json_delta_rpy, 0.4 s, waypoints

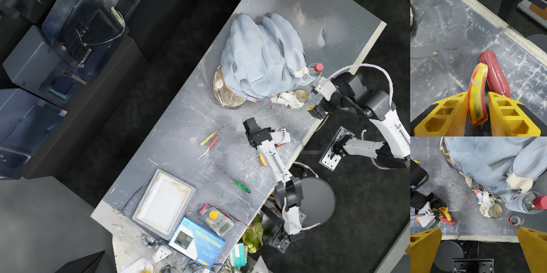R 278 -278 298, 44 1 -90, -2 -100 -2, 94. L 287 -106 38, -48 -44 -76, -69 73 2, 24. Camera 528 134 1356, 3 -5 -100, -85 -53 0

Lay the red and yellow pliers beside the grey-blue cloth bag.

{"right": {"position": {"x": 0.1, "y": 0.0, "z": 0.2}, "rotation": {"roll": 0.0, "pitch": -0.1, "yaw": 0.0}}, "left": {"position": {"x": -16.9, "y": -5.5, "z": -23.2}, "rotation": {"roll": -2.6, "pitch": 3.3, "yaw": -2.0}, "grip": 0.00}}
